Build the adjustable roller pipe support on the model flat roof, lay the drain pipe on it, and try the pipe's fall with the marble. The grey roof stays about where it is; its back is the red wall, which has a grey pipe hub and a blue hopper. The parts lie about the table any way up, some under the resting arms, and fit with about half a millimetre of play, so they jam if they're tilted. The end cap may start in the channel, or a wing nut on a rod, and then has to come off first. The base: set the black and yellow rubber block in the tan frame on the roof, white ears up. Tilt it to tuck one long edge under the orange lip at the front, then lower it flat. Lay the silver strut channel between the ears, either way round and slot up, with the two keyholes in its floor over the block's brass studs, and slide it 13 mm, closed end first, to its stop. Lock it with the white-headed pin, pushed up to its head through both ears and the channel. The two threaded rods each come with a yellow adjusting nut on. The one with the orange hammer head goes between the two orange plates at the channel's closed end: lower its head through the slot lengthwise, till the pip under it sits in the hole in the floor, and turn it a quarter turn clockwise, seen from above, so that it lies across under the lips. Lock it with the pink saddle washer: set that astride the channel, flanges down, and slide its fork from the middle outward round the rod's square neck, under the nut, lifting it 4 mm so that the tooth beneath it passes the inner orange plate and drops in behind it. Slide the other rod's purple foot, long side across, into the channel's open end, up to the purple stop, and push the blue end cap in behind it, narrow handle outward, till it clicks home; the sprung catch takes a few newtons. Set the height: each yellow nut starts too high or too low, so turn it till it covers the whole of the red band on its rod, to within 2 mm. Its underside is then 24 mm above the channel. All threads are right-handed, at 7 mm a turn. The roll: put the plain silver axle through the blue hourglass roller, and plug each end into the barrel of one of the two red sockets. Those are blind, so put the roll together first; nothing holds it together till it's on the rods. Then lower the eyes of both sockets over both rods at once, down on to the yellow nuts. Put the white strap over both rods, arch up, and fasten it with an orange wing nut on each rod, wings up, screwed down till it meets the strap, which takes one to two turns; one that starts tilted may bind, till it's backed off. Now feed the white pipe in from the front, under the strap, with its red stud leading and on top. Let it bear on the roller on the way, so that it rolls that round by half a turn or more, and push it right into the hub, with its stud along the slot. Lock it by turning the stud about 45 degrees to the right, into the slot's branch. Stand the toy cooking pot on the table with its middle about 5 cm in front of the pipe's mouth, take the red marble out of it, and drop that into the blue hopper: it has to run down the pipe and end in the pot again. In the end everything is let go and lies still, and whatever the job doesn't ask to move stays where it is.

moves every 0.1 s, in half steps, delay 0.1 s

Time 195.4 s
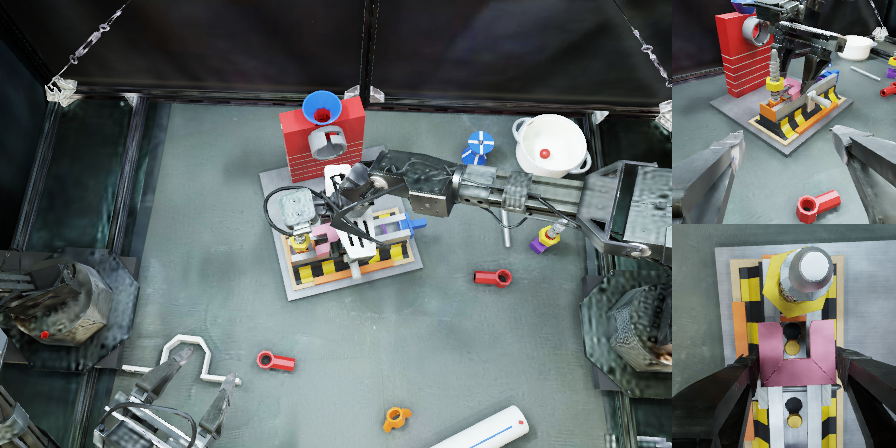C569 R496718326464593490475500597047 L459692274550508586587493450058

R497496500
R497494500
R497496500
hold
R497496500
R499496501
hold
R499496501
hold
R500502500500500497490
R501508499
R503512500499500496490
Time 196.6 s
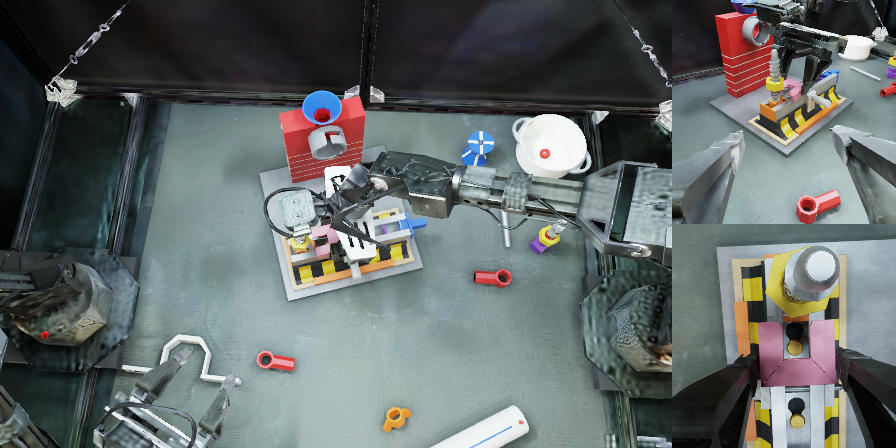C569 R496718326464593490475501597047 L459692274550508586587493450058

R504516499
R504518499
R503522497
R501524499
R506528497
R509532498499500493490
R510536496498498491490
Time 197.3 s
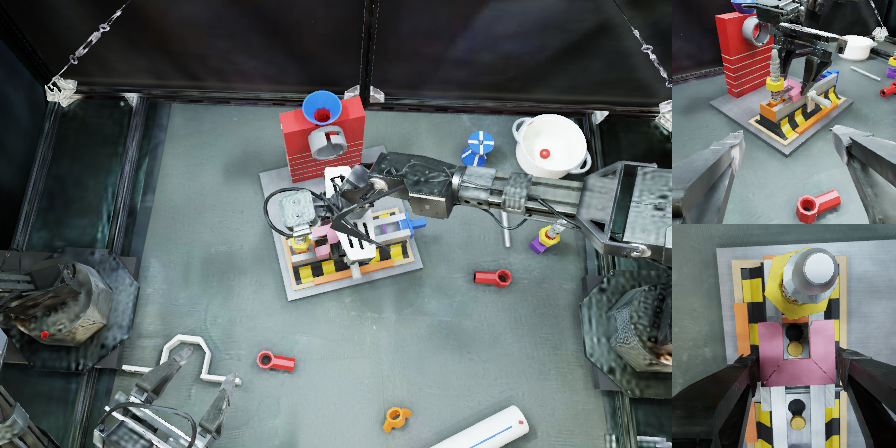C569 R496719326464593490476501597047 L459692274550508586587493450058

R510534496499498493490
R510532496499498493490
R510534496499498493490
R507526496497498494490
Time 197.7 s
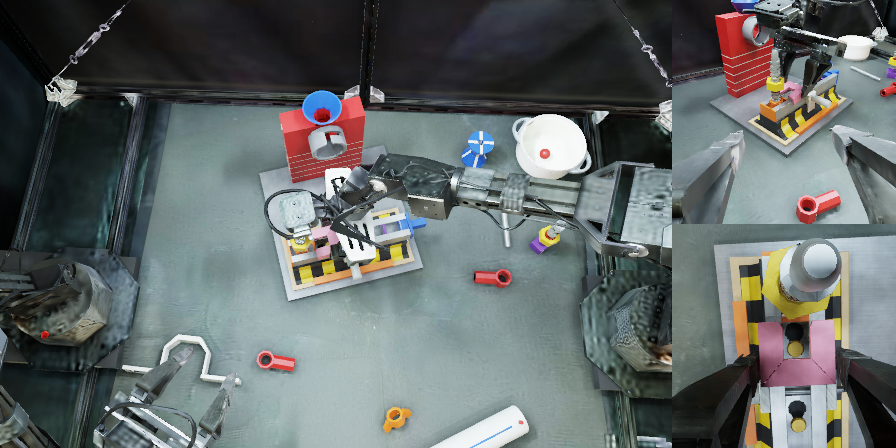C569 R497720326465593490476501597047 L459692274550508586587493450058

R503518497
R501514499500498497490
R497508500
R496504498500498500490
R494500500
R493498501
R493498501
R496502501
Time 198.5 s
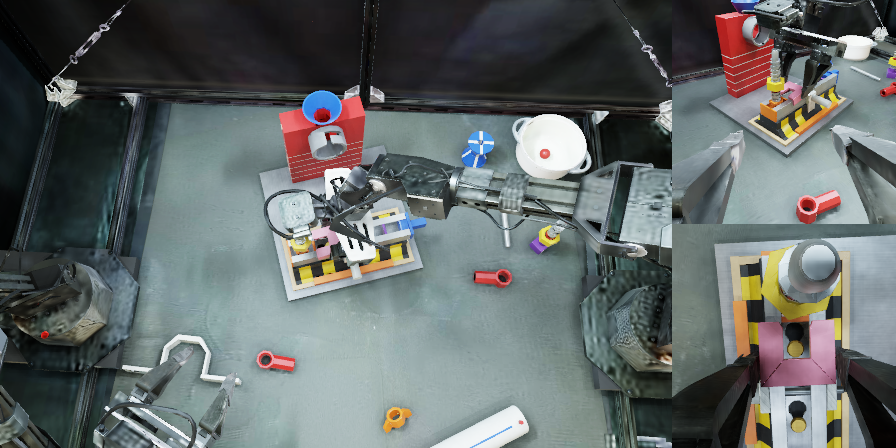C569 R496720326465593490475501597047 L459692274550508586587493450058

R496504501
R496504501
R496504501
R496504501
R499504501
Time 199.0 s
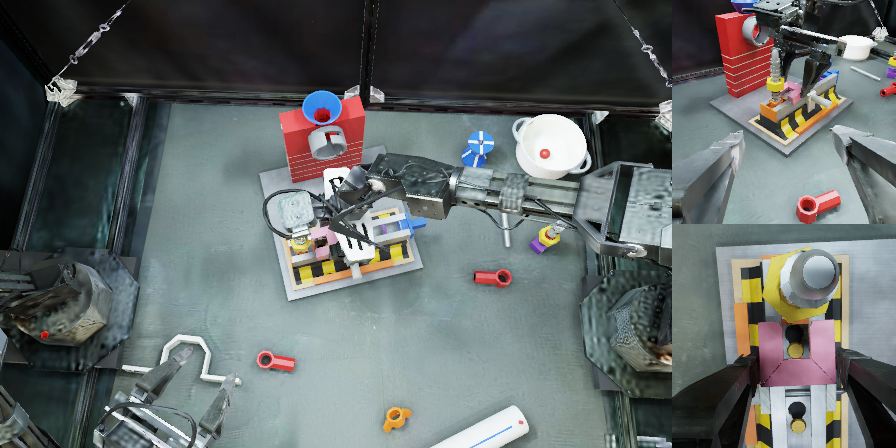C569 R496720326465593490475501597047 L459692274550508586587493450058

R500506503
R501506501
hold
R503504503
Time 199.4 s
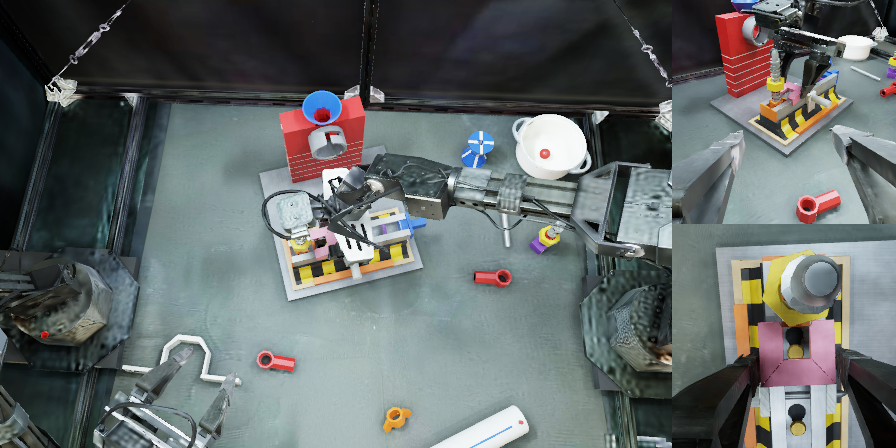C569 R496720326465593490475501597047 L459692274550508586587493450058

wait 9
R499502501
R497502503
R494502500
R490500495
R483500494
R476498492
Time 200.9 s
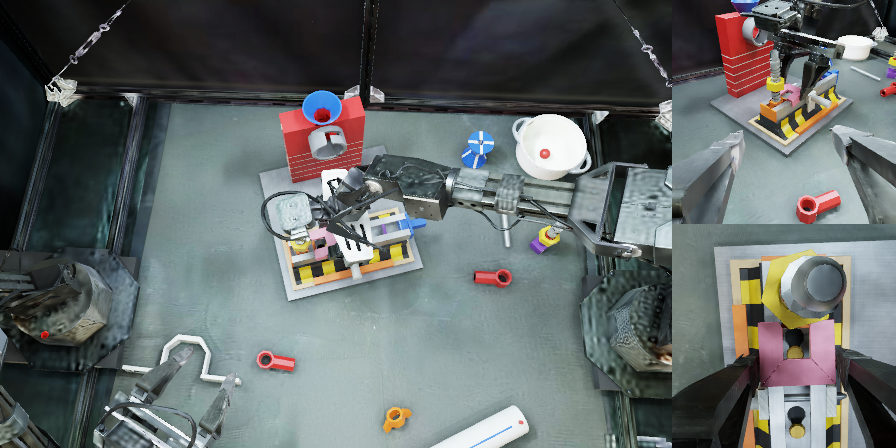C569 R495721326465593490474501597047 L459692274550508586587493450058

R474500492
R474502492
R482500492
R483500494
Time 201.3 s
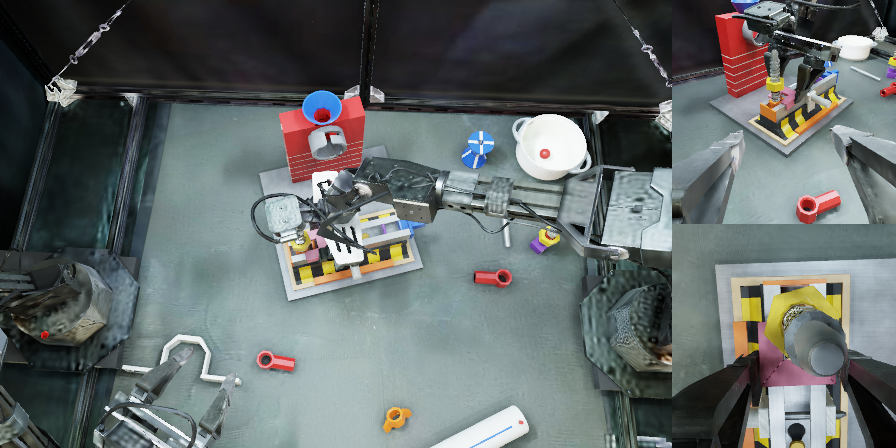C569 R491721325465593490474501597047 L459692274550508586587493450058

R481500493
R482500495
R480500496
R480498496
